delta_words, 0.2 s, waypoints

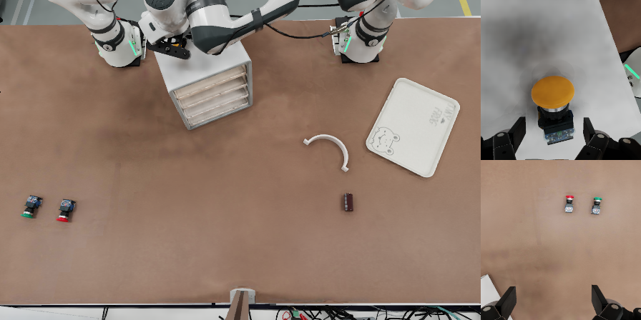R -599 539 351, -1 100 -2, -100 -1 4, 89. L -208 738 693, -10 87 49, -96 -21 18, 70. Camera 1045, -2 94 33, 100 3 0

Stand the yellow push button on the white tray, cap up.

L left 1 away 2 tipaway 0 close 1
